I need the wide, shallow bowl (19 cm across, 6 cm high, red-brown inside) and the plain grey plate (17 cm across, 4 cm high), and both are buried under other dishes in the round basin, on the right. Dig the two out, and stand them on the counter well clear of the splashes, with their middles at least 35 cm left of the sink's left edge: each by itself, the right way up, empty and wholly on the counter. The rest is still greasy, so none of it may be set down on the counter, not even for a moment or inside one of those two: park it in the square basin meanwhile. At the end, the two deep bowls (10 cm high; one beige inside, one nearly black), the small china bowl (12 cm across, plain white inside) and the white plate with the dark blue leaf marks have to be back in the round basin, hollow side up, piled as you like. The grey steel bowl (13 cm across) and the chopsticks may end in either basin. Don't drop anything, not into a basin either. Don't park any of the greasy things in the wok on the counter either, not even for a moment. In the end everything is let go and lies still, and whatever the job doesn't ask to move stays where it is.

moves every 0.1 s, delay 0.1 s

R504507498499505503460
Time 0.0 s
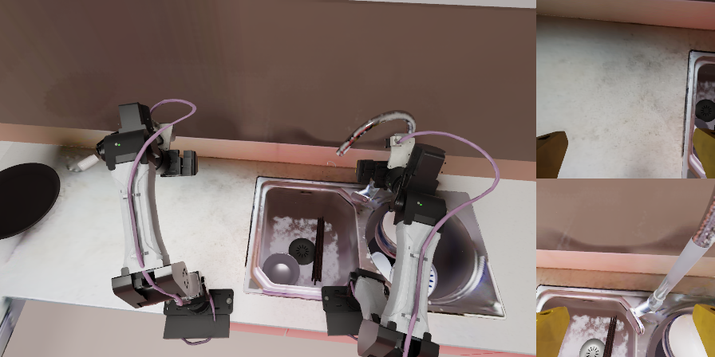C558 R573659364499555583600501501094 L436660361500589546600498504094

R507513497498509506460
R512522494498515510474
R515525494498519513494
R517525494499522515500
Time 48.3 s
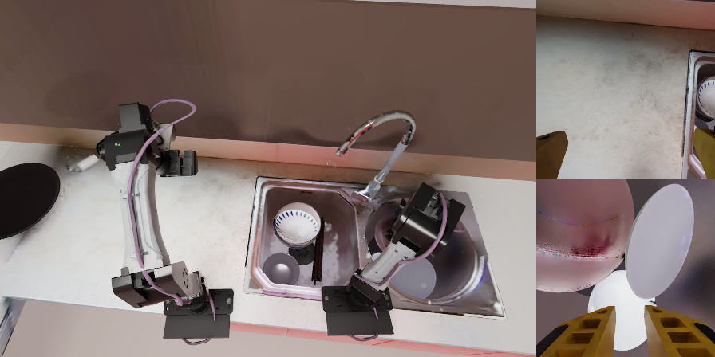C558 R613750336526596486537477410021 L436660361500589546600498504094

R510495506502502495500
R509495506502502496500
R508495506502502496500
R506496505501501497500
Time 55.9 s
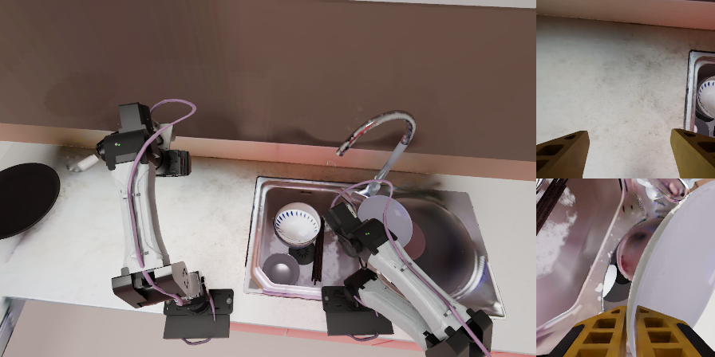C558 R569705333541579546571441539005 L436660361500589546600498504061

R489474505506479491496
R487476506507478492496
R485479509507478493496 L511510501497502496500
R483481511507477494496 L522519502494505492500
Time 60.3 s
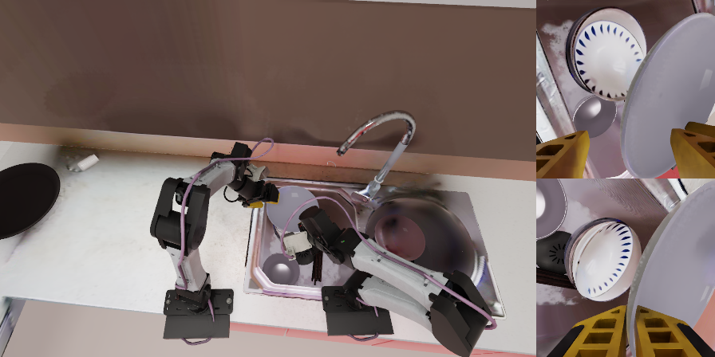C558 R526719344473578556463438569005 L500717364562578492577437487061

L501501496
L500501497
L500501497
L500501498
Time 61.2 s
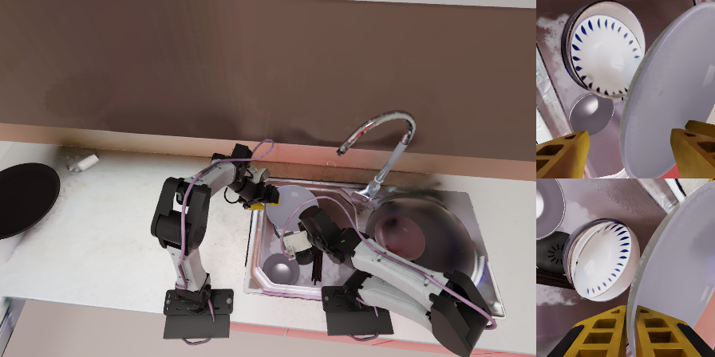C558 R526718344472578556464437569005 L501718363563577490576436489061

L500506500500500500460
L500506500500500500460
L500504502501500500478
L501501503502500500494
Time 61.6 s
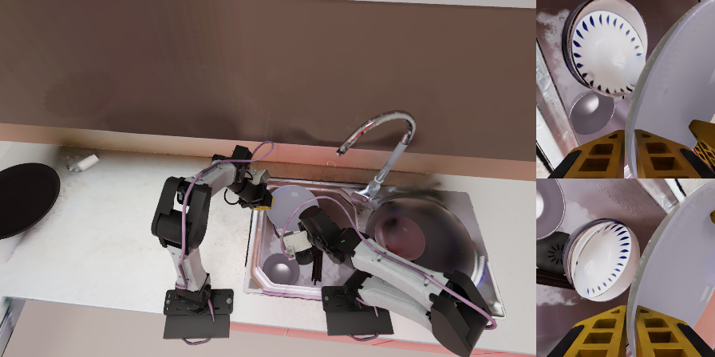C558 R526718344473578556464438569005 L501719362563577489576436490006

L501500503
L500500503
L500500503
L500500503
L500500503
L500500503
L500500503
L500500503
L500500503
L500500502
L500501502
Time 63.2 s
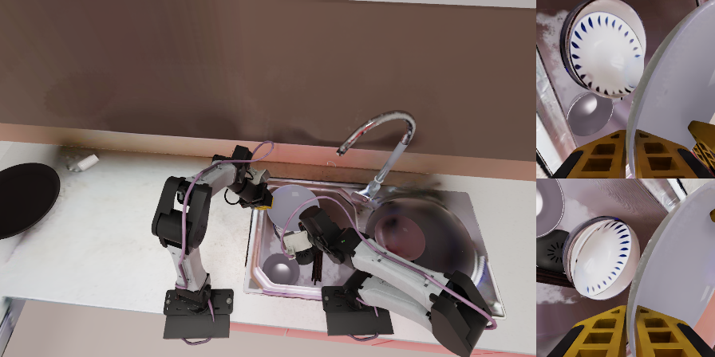C558 R527718344473578557464437569010 L501719362563577490576436490004

R500502499499500500528
R504509494496500498500 L503493497496499496497
R505510494496500497500 L504493497495498496497
R505510494496500497500 L504493497495498496497
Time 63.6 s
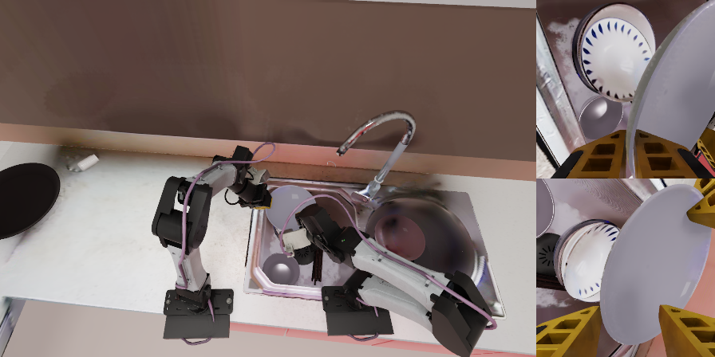C558 R525716346471576559466435568044 L500721363560580492578440486004

R505510494497500497500 L504493497495498496497
R508499487497500497500 L504493497496499496497
R511488479497500498500 L504494498497499496497
R517477474497502499500 L493494503498497497497
R519469473498504500500 L481496507500494498497
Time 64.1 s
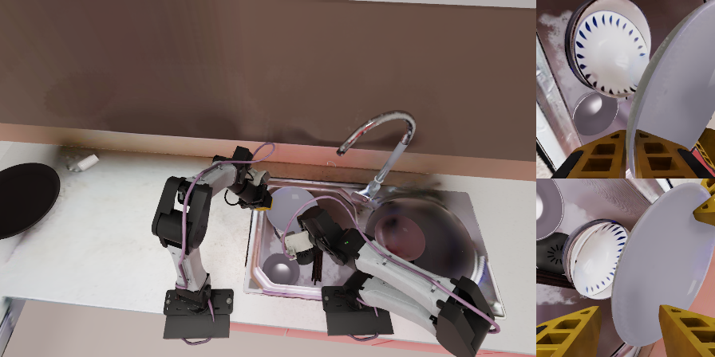C558 R527714342471577557466436569044 L500720362562578489577437488004

R521475476497505499500 L475497508500493500497
R525488481494509499500 L467498508501492501497
R529497487493514500500 L462497505502493501497
R529500491492516502500 L458497504502493501497
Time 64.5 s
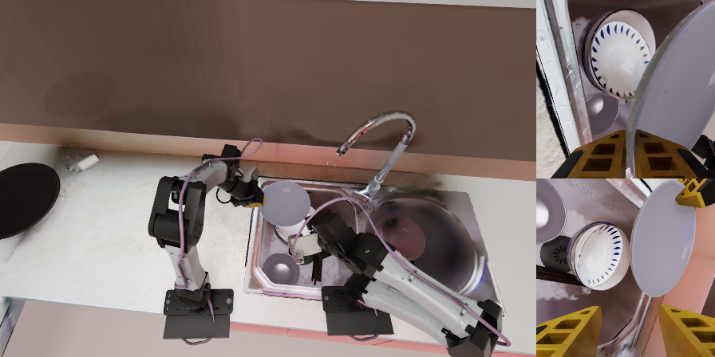C558 R531705337469575558472434570044 L493720366564577494577436498004

R526500494494517504500 L455496502503493501497
R522500497495516506500 L456496501503493501497
R519501498495515507500 L457496500503493501497
R514501498496511505500 L471497497502496500497
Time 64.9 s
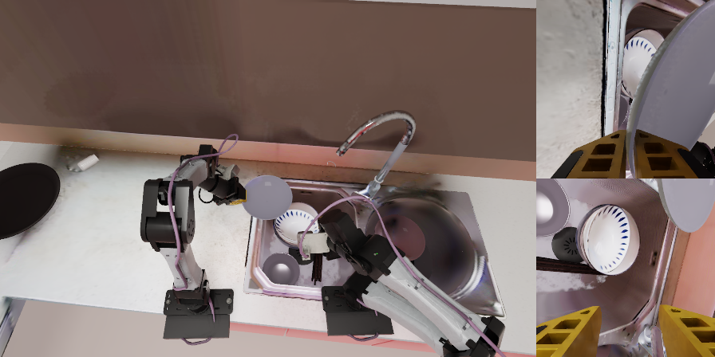C558 R539705336476577559488438577044 L478719369564577502577436507004

R512503498496510505500 L471497496502496500497
R511504498496511506500 L467497497502496501497
R514505499495514508500 L461496498501494501497
R510505498496510506500 L469497498502496501497
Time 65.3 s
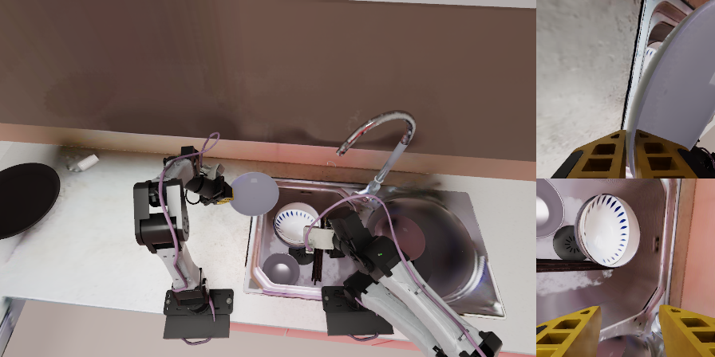C558 R543705337480578559503440580044 L467719370564577508575436514004

R510508497496509505500 L470497499502496501497
R510509497495510506500 L468497501502495501497
R513511498495513507500 L460497502501493501497
R510510498495510505500 L468498502501495501497
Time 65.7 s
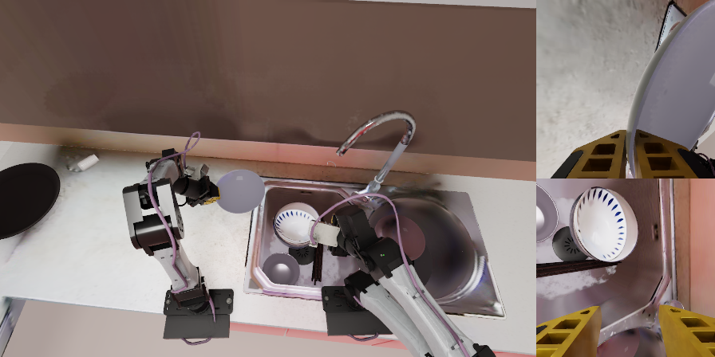C558 R547705338482578560517443580044 L456718371563576515574436520004

R508511497496509506500 L470501501500496501497
R509511498496510506500 L469503499499495501497
R512512499495513507500 L462503499498493500497
R508509499496509506500 L469502498498495501497
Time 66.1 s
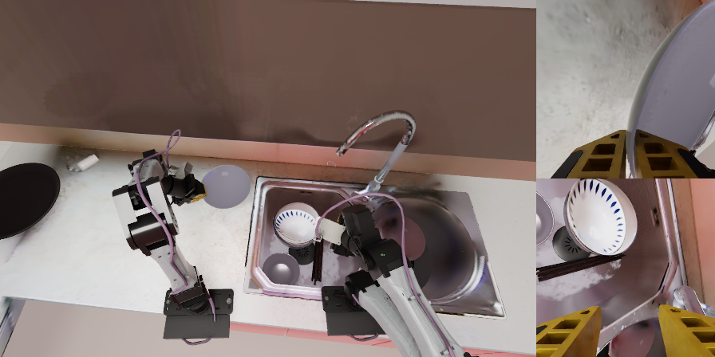C558 R551707338486579559531447579044 L444717373561576522572436526004

R508509499496509506500 L470502499499495501497
R508511499496510507500 L469502498498495501497
R511512500496512508500 L462504498498493500497
R507510500497509506500 L469504498498495500497
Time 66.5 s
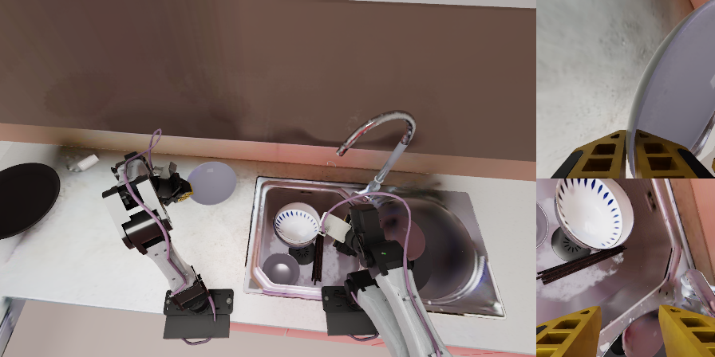C558 R555709338489581558544452576044 L433717374558576528569435533004

R506509501498509507500 L470504497498495500497
R507509501498510507500 L469503497498495500497
R510511502497512509500 L463503498497493500497
R507509502498509507500 L471503497498494500497
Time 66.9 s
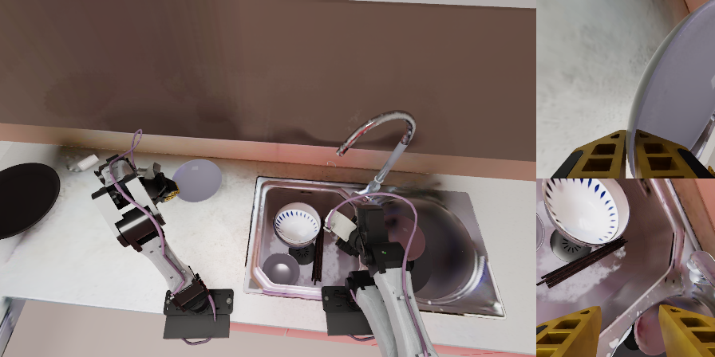C558 R559711338491582557557457570044 L421717375555576534566435539004

R506509502498508507500 L471504497498494500497
R506509502498509507500 L470504496497494500497
R510511502498512508500 L463505499497492499497
R507509501498509507500 L471505497497494500497
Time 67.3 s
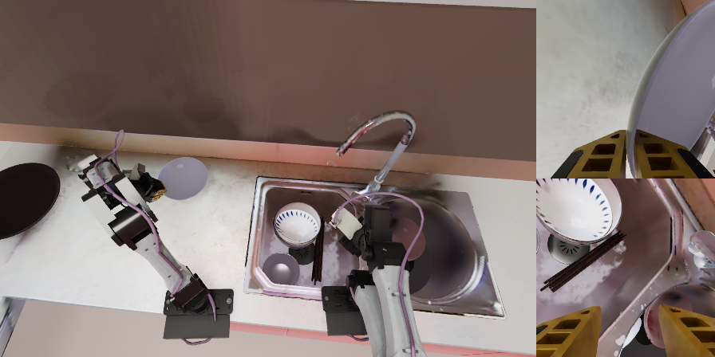C558 R562713339493583556568462563044 L410717376551576539562435545004

R507509501498509507500 L470506496497493499497
R507509501499510508500 L470506497497493499497
R510511501498512509500 L463507499497491499497
R506509501499509507500 L472506497497493499497
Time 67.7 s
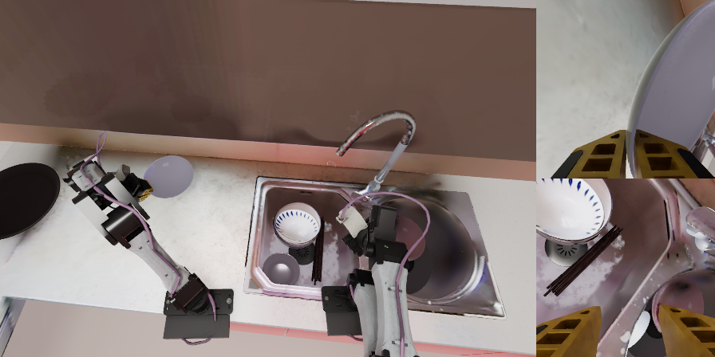C558 R566716339495584555578469555044 L398718377547576544559435549004

R506508501499508507500 L471507496496492498497
R507509501499510508500 L470509497496491498497
R511511501498513509500 L463511499497490498497
R507510501499509507500 L474510497497492498497
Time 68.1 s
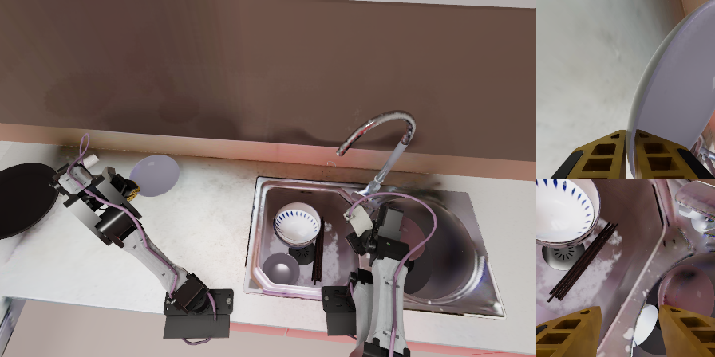C558 R570718339497584553586475544044 L387719378543576548554436554004

R508510501499510508500 L473515496497492498497
R511510501500513509500 L473520497497492498497
R511510500499512509500 L475521500498493499497
R513512500499514510500 L485526499498496499497
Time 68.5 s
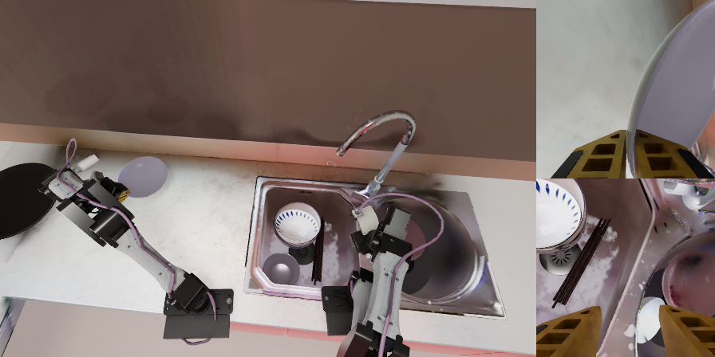C558 R574720339498586552593483532044 L377723377539576551548436560004

R515513500500516512500 L492527498498497499497
R519516499500520513500 L496524499
R519516499500521514500 L499522498
R519515500500520513500 L501517497
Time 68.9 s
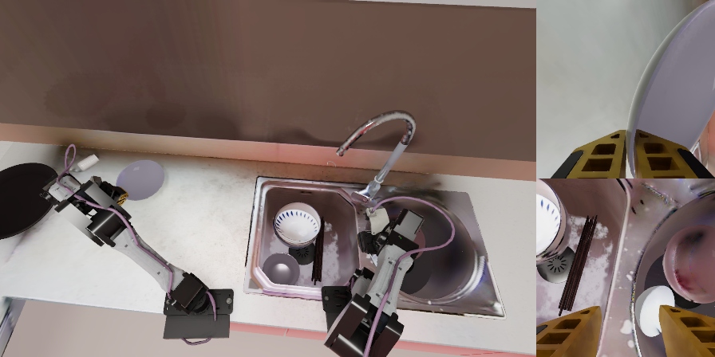C558 R580724338499587549599494511044 L373729378538577552546436561004

R520514500501521513500 L503513496
R520514499501521513500 L503511495
R521514499502522513500 L503510495
R521514499502522513500 L504510495
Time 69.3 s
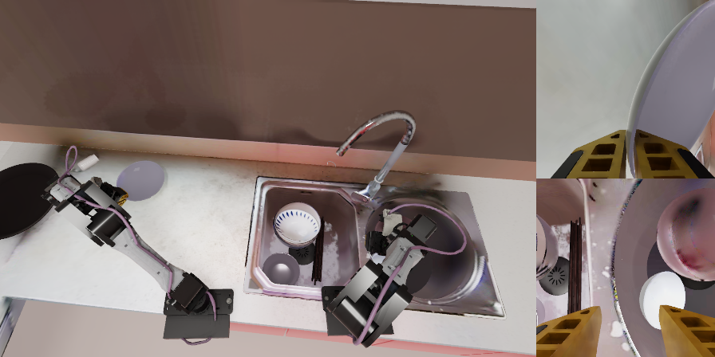C558 R588730337499589545599509486044 L373730378537577552546436561004

R522514499502522513500 L503509495
R523514499502522513500 L503509495
R525513500503522512500 L502507496
R528511501503522511500 L501507496
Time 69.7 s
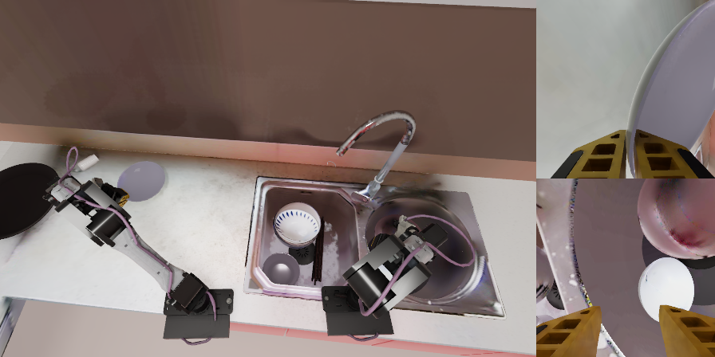C558 R594736334496590543589522461044 L374731378538576552545435561004

R529510501503522510500 L501506496
R529511500503522510500 L500506496
R528513499503523511500 L500506496
R527515498503523512500 L500506497
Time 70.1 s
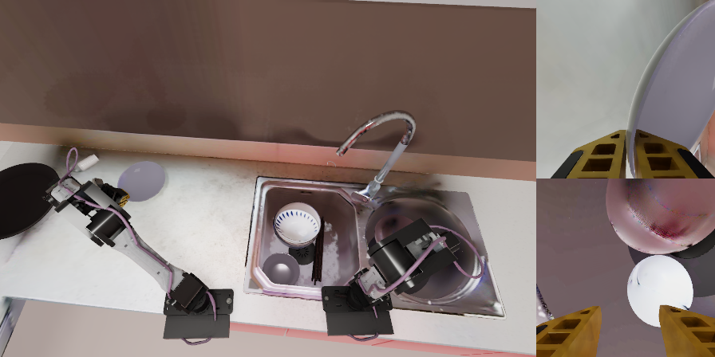C558 R603741333496590543574532440044 L374731378539576553544434561004

R526515497503523512500 L500505497
R526515497503523511500 L500505497
R526516496503523512500 L500505497
R526517496503524512500 L500505497
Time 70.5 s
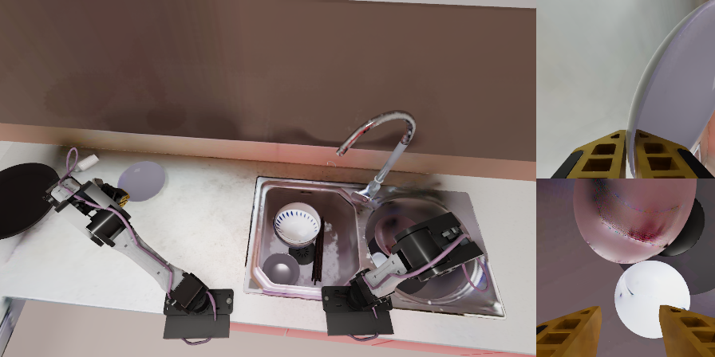C558 R611747331496590544551539424044 L374731378539576553544434561004

R525518495502523512500 L500505497
R516512498502516509500 L500505497
R513510498502514508500 L500505497
R510510498502513508500 L500505497
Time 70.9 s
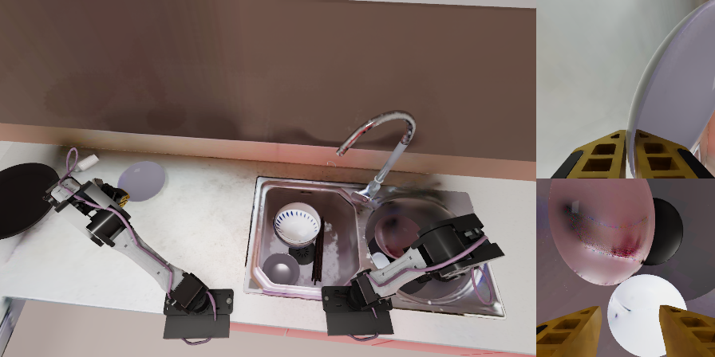C558 R619752330497589545529543415044 L374731377539575553544434561004

R510511497502513508500 L500504497
R508510497502511507500 L500504497
R506508498502509506500 L500504498
R504507499502507506500 L501504498
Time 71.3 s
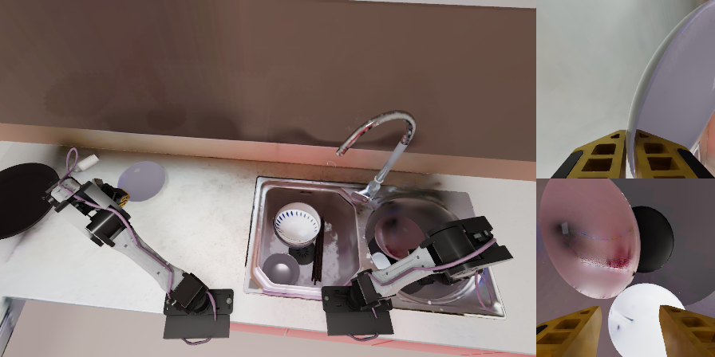C558 R623755329498589545515545412044 L374731377539575553544434561004

R503507499502506506500 L500504497
R503507499501506506500 L500504497
R502507498501506506500 L500504497
R501506499501505505500 L500504498
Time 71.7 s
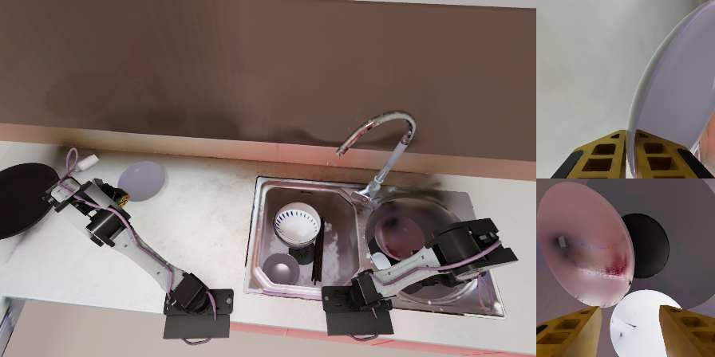C558 R625757328498589546507546411044 L374731377539575553544434561004

R498505499501503504500 L500504497
R496504500501501503500 L500504497
R496503501 L500504497
R496503501 L500503498
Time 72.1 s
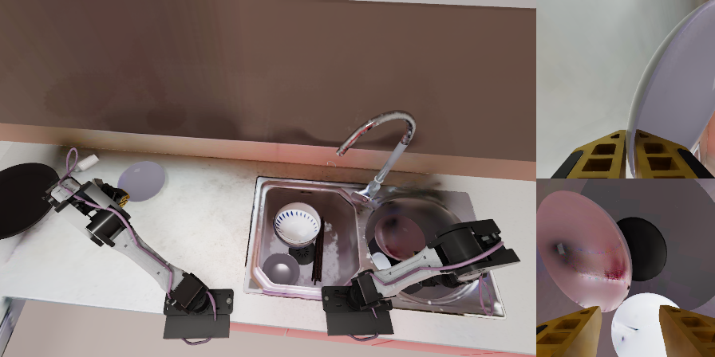C558 R626758328498589546503546411044 L374731377539575553544434561004

R495503500 L500504498
R495502500 L500503498
R496502500 L500503497
R498501501 L500503497
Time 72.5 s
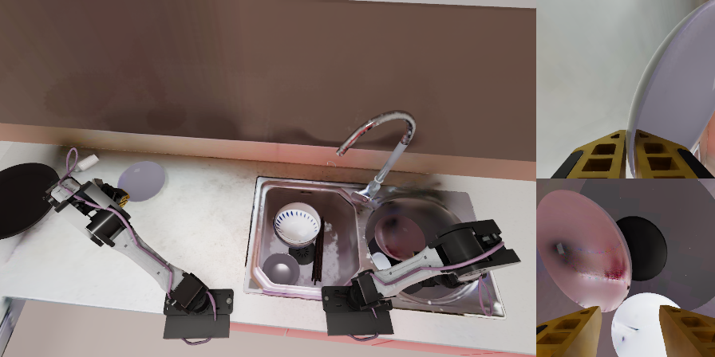C558 R626758328498589546502546411044 L374731377539575553544434561004

R498501501 L500504497
L500503498
L500503498
L500503498
L500504497
R499512505500500500496 L500502498499501501537
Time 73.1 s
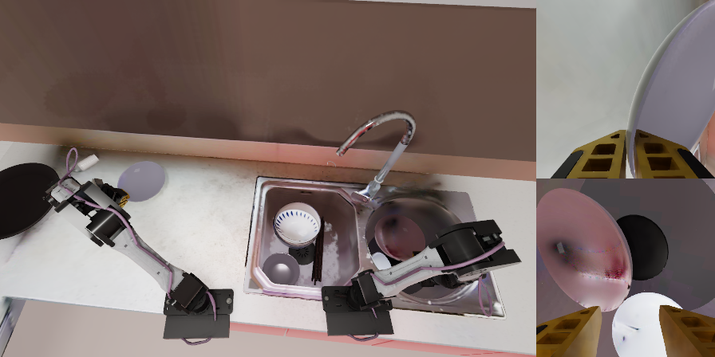C558 R626759328497588547502547412044 L374731377539575553544434561004

R499524511 L500500498499501501537
R501534515 L501497500500500500524
R504535518 L500490504
R509527516500501497500 L496482498
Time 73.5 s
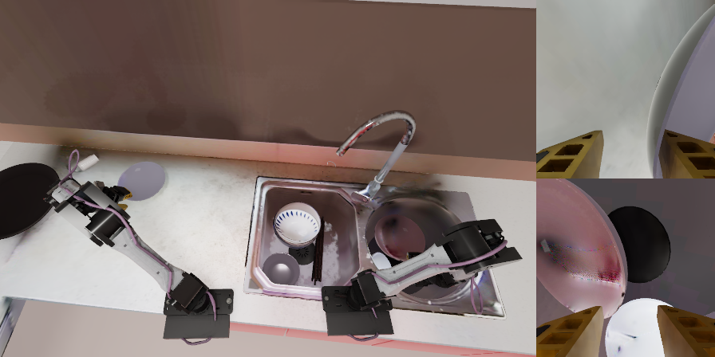C558 R623767330493588546501546411041 L374734376539577550545437563039

R512520514501502495500 L492475493
R512514511500502495500 L488462489
R509514510500502496500 L484450487505499501500
R507510507500502497500 L485450494507499501500
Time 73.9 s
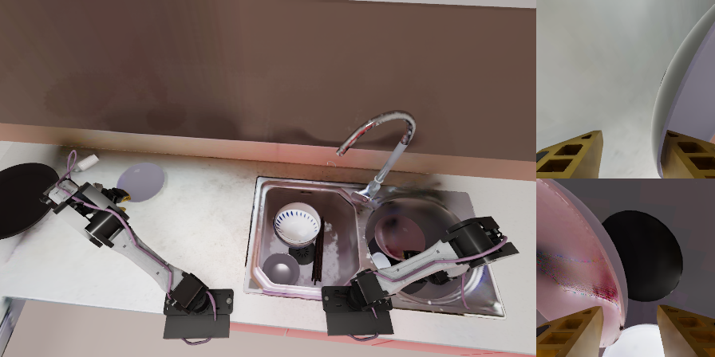C558 R624774334494588547502547412041 L372733372539580546545440566040

R505510506 L490443499509499502500
R505509505 L495438504511500503500
R504509506 L496434506512500504500
R502507504 L496436509513500504500
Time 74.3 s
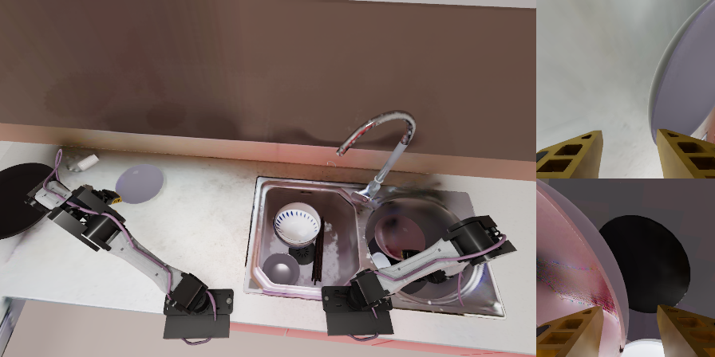C558 R625777336495588547502547412041 L370727367540581544545441567040

R502504502 L495434510513499505500
R502502501 L496434511514498506500
R502502500 L497435511514498506500
R501502500 L497437511514498507500
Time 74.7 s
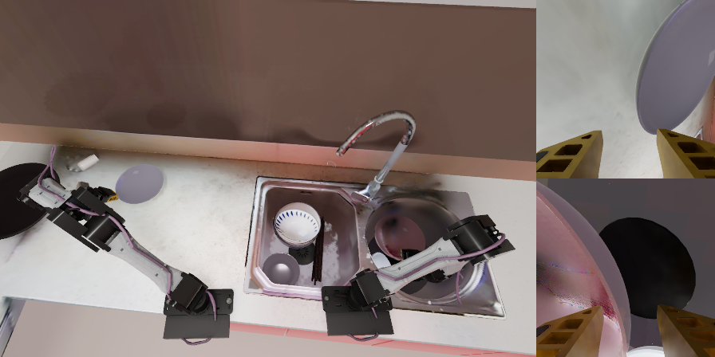C558 R625778337496588548502548412041 L369722367540581544546441567040

R501502500 L496440512514498507500
R501502499 L496442512514498507500
R500502499 L496443512514498506500
R500501499 L496442512514498506500
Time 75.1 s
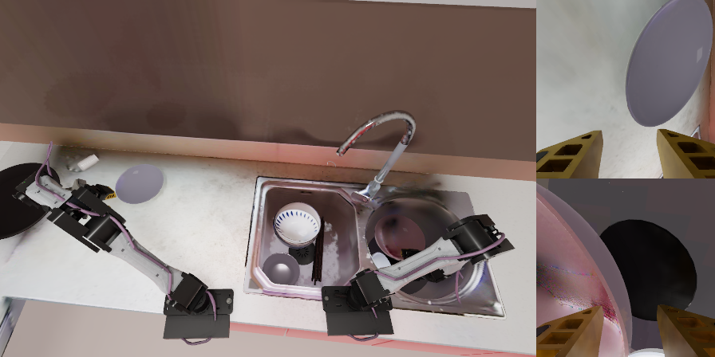C558 R625778337497588547502547412041 L369718366539581544547441566040

L497442512514498506500
L498446511514499506500
L498449511514499506500
L498451511514498506500
